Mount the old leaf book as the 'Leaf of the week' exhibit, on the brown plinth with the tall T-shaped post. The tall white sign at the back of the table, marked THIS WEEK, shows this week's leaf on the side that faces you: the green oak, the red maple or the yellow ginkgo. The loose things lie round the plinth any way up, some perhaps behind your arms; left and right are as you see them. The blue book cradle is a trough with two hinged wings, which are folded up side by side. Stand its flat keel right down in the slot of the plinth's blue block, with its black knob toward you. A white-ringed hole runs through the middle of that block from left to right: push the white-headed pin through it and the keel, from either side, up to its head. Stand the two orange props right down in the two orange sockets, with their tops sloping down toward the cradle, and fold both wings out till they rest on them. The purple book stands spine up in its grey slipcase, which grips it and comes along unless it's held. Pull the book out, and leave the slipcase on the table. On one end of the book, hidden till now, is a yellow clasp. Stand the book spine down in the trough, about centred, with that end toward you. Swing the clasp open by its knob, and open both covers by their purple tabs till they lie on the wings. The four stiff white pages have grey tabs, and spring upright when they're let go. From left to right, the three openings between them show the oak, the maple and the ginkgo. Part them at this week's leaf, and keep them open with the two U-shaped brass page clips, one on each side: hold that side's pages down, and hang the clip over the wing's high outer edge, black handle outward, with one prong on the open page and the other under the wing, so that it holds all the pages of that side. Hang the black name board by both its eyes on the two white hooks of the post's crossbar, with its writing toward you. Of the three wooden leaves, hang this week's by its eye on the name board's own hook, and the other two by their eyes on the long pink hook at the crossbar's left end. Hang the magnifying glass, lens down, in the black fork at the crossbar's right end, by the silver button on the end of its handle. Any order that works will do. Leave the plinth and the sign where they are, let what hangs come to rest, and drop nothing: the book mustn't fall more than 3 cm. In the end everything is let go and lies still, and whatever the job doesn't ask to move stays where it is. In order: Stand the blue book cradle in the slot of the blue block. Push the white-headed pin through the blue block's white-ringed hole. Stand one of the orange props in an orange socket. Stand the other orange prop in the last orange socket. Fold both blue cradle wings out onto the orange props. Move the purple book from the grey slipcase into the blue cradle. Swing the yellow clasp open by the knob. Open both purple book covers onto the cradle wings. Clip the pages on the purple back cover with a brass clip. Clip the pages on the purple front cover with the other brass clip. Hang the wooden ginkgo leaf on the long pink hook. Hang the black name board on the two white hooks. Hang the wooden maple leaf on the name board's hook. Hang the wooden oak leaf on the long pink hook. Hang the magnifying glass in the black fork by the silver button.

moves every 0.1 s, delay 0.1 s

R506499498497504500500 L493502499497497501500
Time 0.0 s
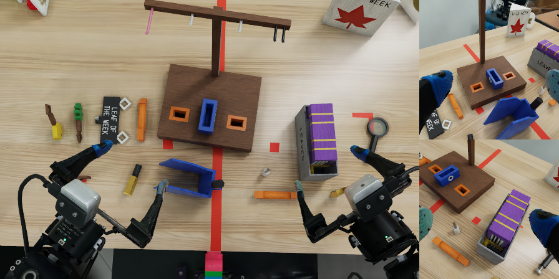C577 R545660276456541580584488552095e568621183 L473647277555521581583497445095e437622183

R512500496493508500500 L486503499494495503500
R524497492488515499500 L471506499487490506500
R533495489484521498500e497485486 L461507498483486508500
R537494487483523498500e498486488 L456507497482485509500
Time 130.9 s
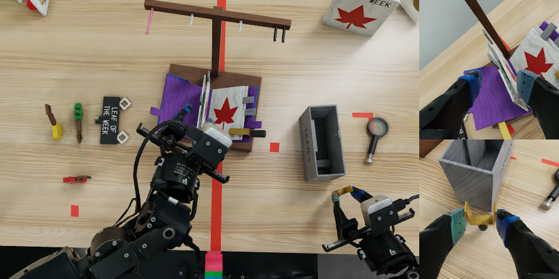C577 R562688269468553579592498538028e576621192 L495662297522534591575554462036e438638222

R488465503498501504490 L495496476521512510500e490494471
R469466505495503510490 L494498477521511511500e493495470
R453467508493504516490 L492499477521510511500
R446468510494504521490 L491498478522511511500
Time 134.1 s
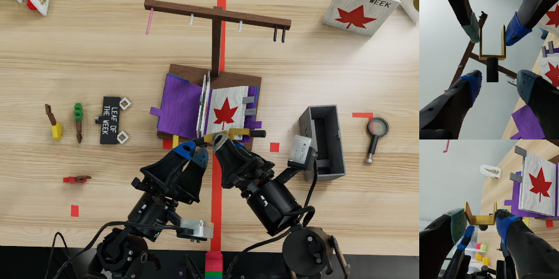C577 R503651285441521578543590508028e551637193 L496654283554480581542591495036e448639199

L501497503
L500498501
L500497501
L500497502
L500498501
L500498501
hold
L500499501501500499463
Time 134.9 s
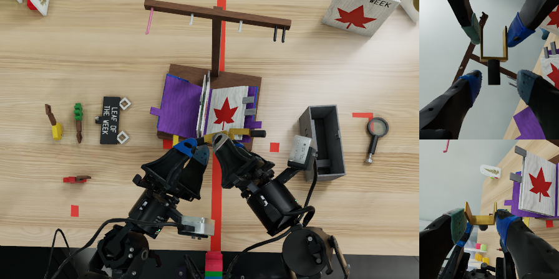C577 R503651285441521578543590508028e551637193 L497653284554479581542591495036e448639200

L500499501501500499463
L500499500500500500479
L500500500499500500488
L500502499499500500489
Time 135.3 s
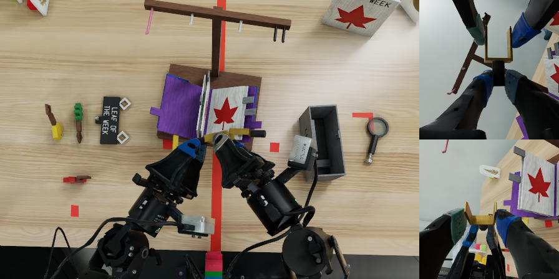C577 R503651285442521579543590507028e551637193 L497652284554478581542591497012e448639200

L500501500500500500488
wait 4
R500500500500500501514
R500500500500500501512
R500500500500500500509
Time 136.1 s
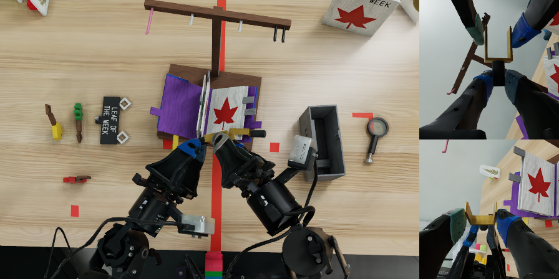C577 R503651285442520579543590508038e551637193 L497652284554478581542591497012e448639200

hold
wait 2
R504499496
R507498491
R513497485501500498500 L493502502500502504490
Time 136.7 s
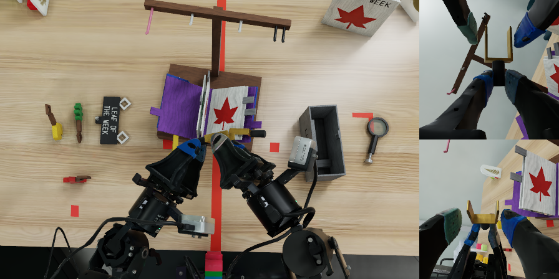C577 R504651283442521578542590507038e552636192 L497652284554478581542591497012e447639200

R517496482501499497500 L487504504500503509490
R510502504504497488500 L474507509500505519490e480494504
R501508527508494480500 L466507513500507525490e472490508
R496510542511492477500 L459508515501507528490
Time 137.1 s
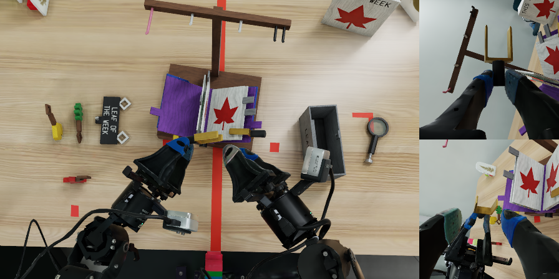C577 R508651285442525578555582515038e556635194 L488656287563493578521597491012e441636202

R495514544510492475500 L461508514502508529490
R494515545510492474500 L462510515501509529490
R494514545510492475500 L462510517501508528490
R495513543509492476500 L462514521501507529490
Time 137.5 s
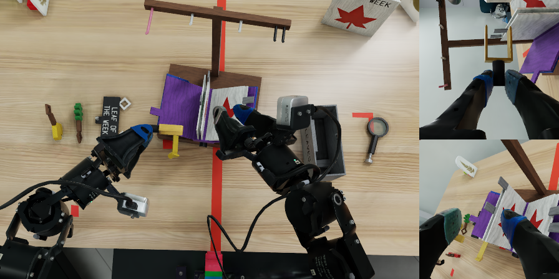C577 R506657302444534575577554533038e557640213 L474660293570519569481598493012e429631209

R495512540509493478500 L463518523501507529490
R496508528507495485500 L476516521501506522490
R497506517504496491500 L490516515500504515490
R499504508501498495500 L500512506500502508490
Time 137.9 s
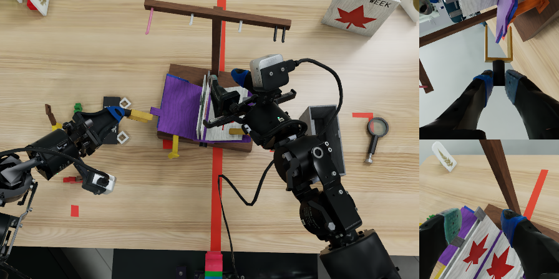C577 R505660314447540575585531543038e556641226 L464666301566540564450587497012e424628217

R499503502 L505507501e496496506
L504504499e495495504
hold
L499497502
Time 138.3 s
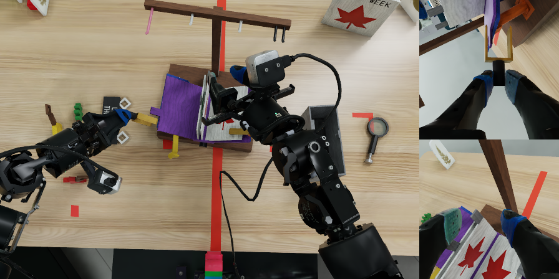C577 R504661315447541574585530544038e556640228 L466670300565543563447585496012e424628220

L499497502
L499497502
L499498501
hold
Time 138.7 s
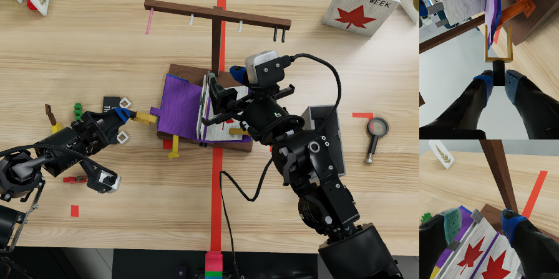C577 R504661315447541574585530544038e556640228 L465669300565542563448585496012e424628220

hold
hold
R500500500500500500462
R500500500500500500462
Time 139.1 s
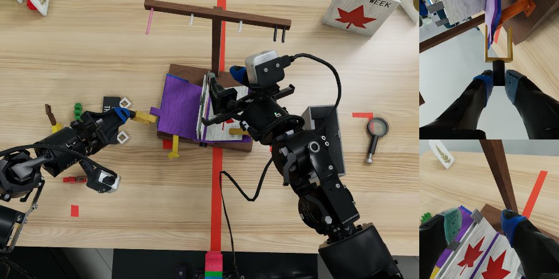C577 R504661315447541574585530544024e556640228 L465669300565542563448585496012e423627220

R500500500500500500477
hold
hold
hold
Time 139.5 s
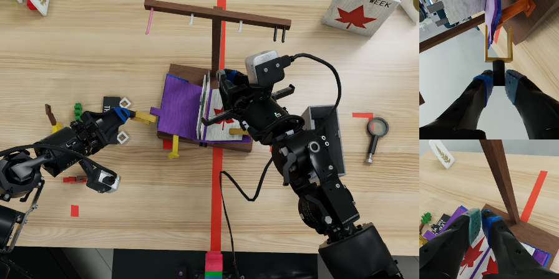C577 R504661315447541574585530544000e556640228 L465669301565542563448585496012e423627220

hold
R500502500
R500504500
R500509500
R500512500500498500500
R496513499
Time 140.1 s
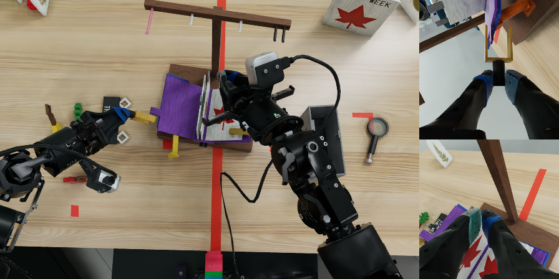C577 R504664315446542573584530545000e555640228 L465669301565542563448585496012e423627220

R495512500
R484506501
R477502502
R474502504
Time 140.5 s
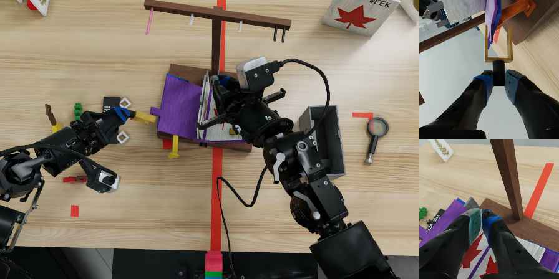C577 R498667315446542573584530546000e552641230 L465669301565542563448585496012e423627220

R476506504
R478512503
R479514503
R484518502
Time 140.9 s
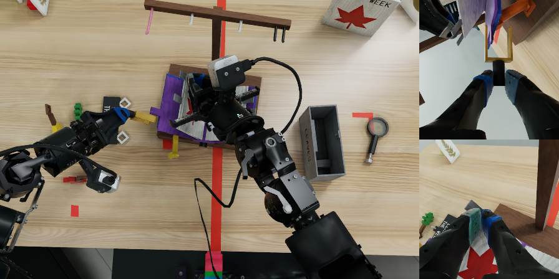C577 R489671316445541573584530546000e546641233 L465669301565542563448585496012e423627220

R488519501
R493516500e499497510
R496510500e503497509
R500505501
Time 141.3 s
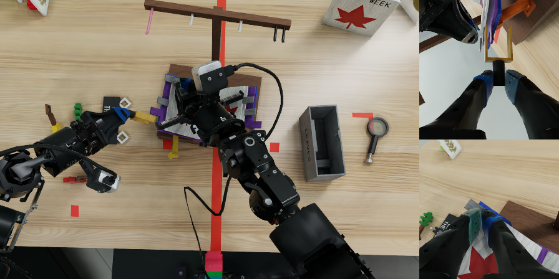C577 R484676317445541573583530546000e542641235 L465669301565542563448585496012e423627220

R503503501
R502502501
R502501501
hold
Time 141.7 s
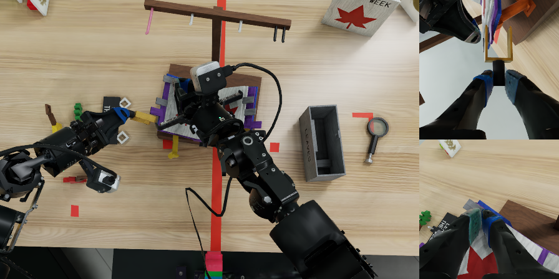C577 R485677317445541573584530546000e543640236 L465669301565542563448585496012e423627220

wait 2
L502500500
L503499500500499500490
L506500499
L510503498501499500490
L511506497
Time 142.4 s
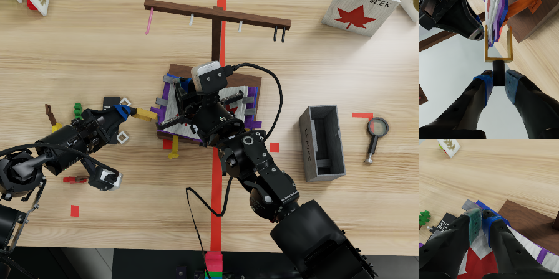C577 R485677317445541573584530546000e543640237 L466667302563540566449586497012e424627220

Re507498505 L513509496e498498504
Re507497506 L513510496e497497506
L512508496
L510505500
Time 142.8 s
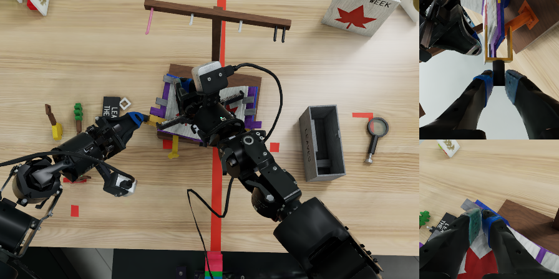C577 R485677317446541573584530546000e544640238 L471672300563542565448585496012e424628220

L511506499
R500498500 L509506498
R501496499 L505504499e497497505
R502493500 L502503499e495495506
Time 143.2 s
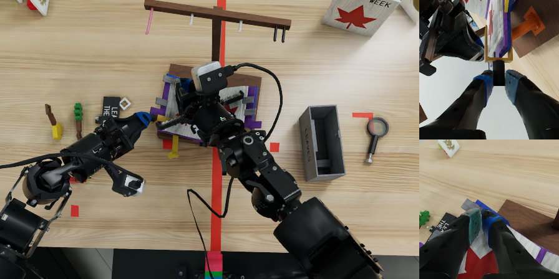C577 R485676317446541573584530546000e545640238 L475673300564541565449586497012e425629221

R503490499e511497504 L501502499
R503487498e513497503
R503486498
R500488498
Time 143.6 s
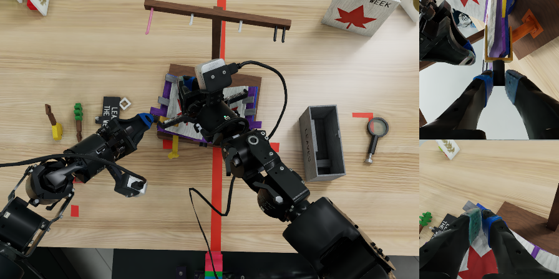C577 R487672316446542573584530545000e548639238 L475673299564542565448585497012e424628222

R500493498
R500497498 Le496495504
Le496495504
hold
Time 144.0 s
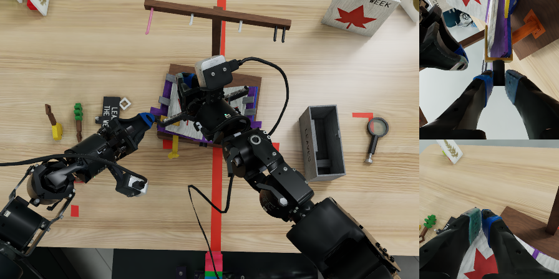C577 R487669316446541573584529546000e549639238 L475673299564541565448585497012e423627223

hold
hold
hold
hold
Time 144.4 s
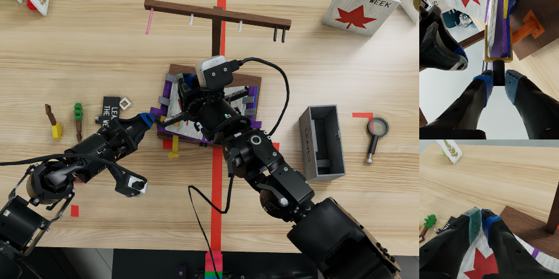C577 R487670316446541573584530546000e550639238 L475673299564541565448585497012e423627223

hold
hold
L499500500500500500514
L499500500500500500510
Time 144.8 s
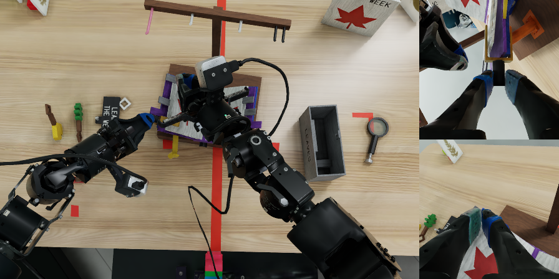C577 R487670316446541573584530546000e550639238 L475673299564541565448585497014e423627223

L500500500500500500507
hold
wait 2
L496499496
L491497493
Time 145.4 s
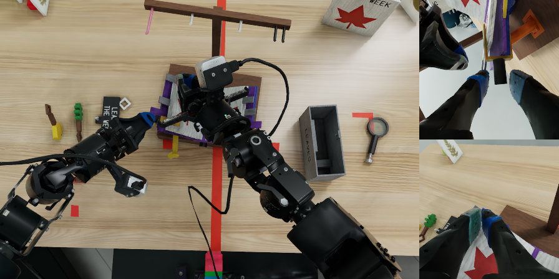C577 R487670316446541573584530546000e550639238 L475673299564541565448585497022e422625222

L483496487499498499500
L479495482499497497500
L481498487499490492500
L486501494499483487500
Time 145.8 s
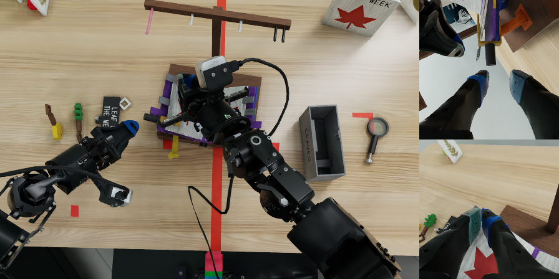C577 R487670316446541573584530546000e550639238 L466671295560539570452588493022e419623218

L491504496498480484500
L492505497497479483500
L491505499497478482500
L490505499498478482500
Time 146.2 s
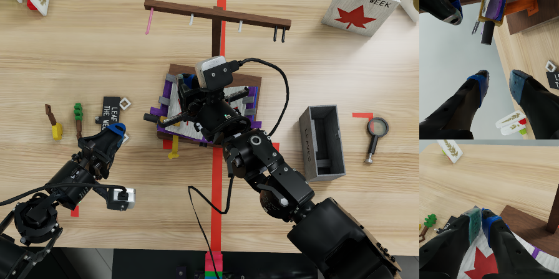C577 R487670316446541573584530546000e550639238 L462672295545527585480596480022e422625212

L489506499498478483500
L489506499497478483500
L489505499498478483500
L489505499498477483500
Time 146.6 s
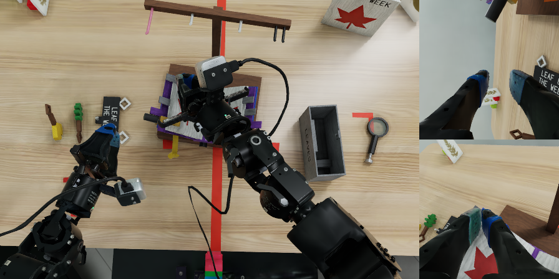C577 R487670316446541573584530546000e550639238 L458673295522521595511596476022e428630208

L489507499498477482500
L489506499499478482500
L488506499499477483500
L487506499498477483500e531514490
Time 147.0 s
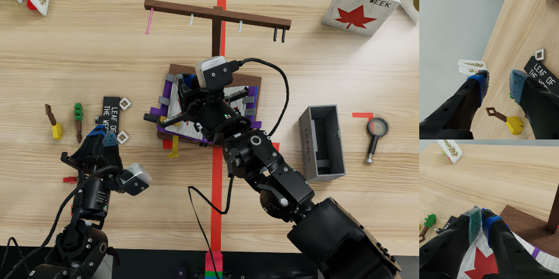C577 R487670316446541573584530546000e550639238 L453676296495521598542589483022e437635204

L487507499499477483500e534513491
L485508498499476483500
L485509499499477484500
L485507500500477484500
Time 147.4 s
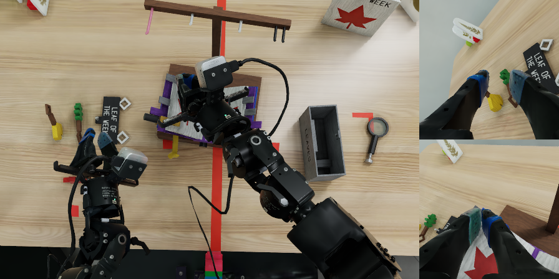C577 R487670316446541573584530546000e550639238 L447679294470528591565576498022e448640202

L483507501501476484500e532509506
L483508501501476484500e533508509
L481510500501475485500
L481509500501475485500
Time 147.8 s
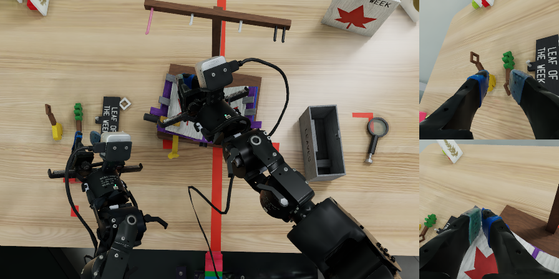C577 R487670316446541573584530546000e550639238 L440683295447537577577559524022e459643206

L481510501501476485500
L480511503501477486500
L478514508501482490500
L476515513501487493500
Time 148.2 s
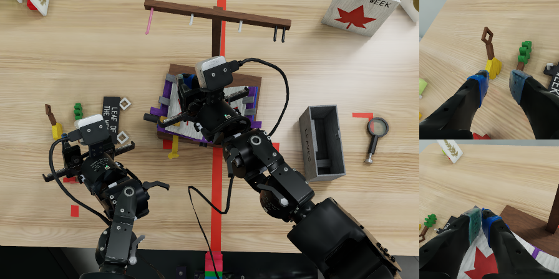C577 R487670316446541573584530546000e550639238 L432688296434548558575544549022e464644214

L479513512500493496500
L484509511
L491505506
L497502502
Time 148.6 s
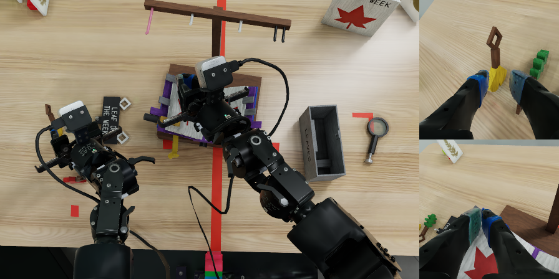C577 R487670316446541573584530546000e550639238 L426692300432550554573542554022e464644222

hold
hold
hold
hold
L495502504500500500507
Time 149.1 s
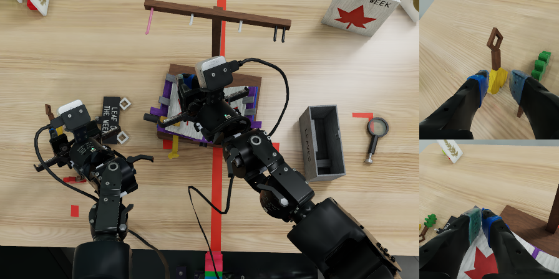C577 R487670316446541573584530546000e550639238 L426692300432550554573542554022e463644223

L491504508500500500507
L487504510
L487504510500499499500
L490503507
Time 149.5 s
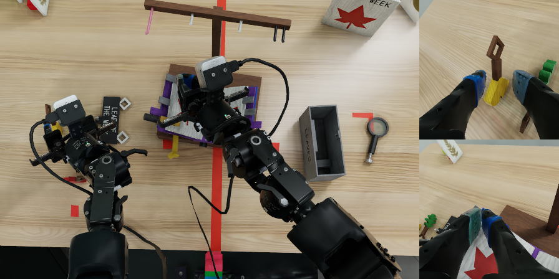C577 R487670316446541573584530546000e550639238 L422694303433551554574541554028e462644227

L493501505
L496501502
L498501501
hold
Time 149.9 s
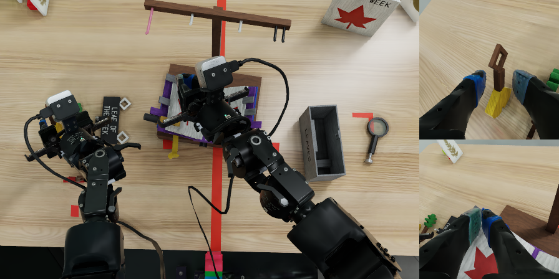C577 R487670316446541573584530546000e550639238 L421695305433551553574541554028e461643229

hold
hold
hold
R509499496501500499500 L499499500500500500472
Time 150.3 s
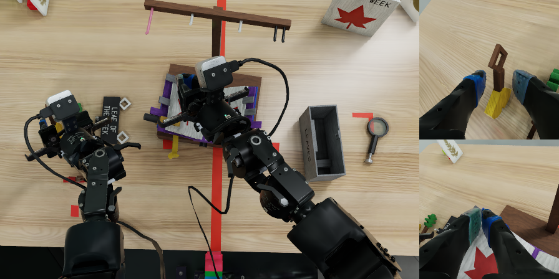C577 R487670316446541573584530546000e551639237 L421695305433551553574541554028e461643230

R517497493501501498500 L499499500500500500472
R534497485502503496500 L500500499500500500485
R544494479503504496500 L500501499500500500491
R548494478503504495500 L500500500500500500491
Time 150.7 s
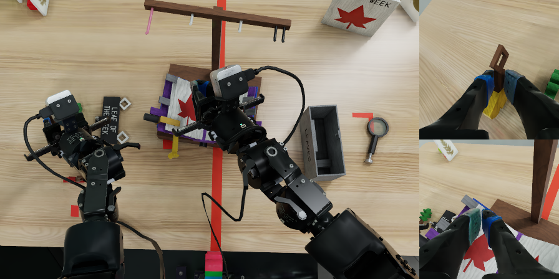C577 R499669310450542576586525544000e559638232 L421695305433551553574541554010e461643230

R544493479503504496500 L500500500500500500491
R530494485502503497500 L500494500
R520497490 L500488500
R508497496 L500474501
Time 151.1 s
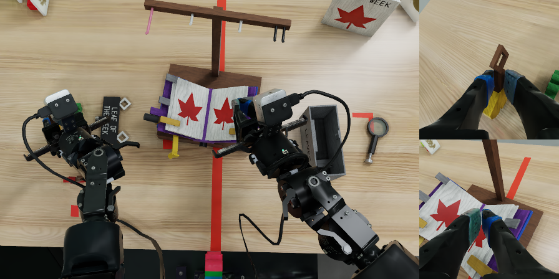C577 R512667304455542579589519541000e569635223 L420693305433552552573539556010e461644228

R504499499 L500466501
L505462504503505501491
L511463505504509500491
L522470505506517498491
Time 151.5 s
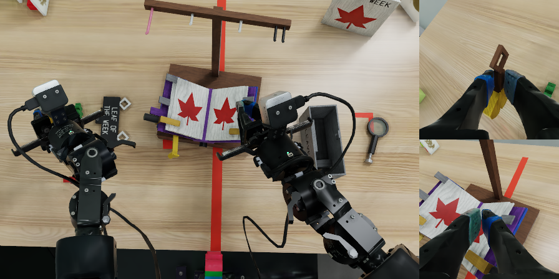C577 R513667304455543579589519541000e570634222 L422680305437553557577536552010e459644222

L530472507510523496491
L534476506510524493491
L536475506510525493491
L536475506511526493491
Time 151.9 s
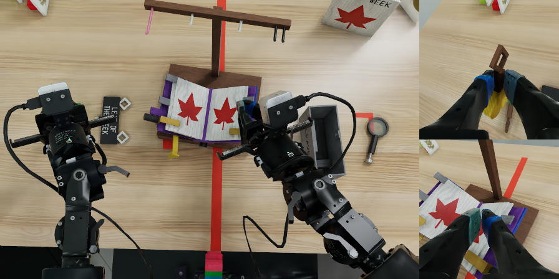C577 R513667304456542579590519540000e570634222 L435670309465547581594523527010e454643213

L535476506510525493491
L534476505509525493491
L535475506510525493491
L534476506510525493491
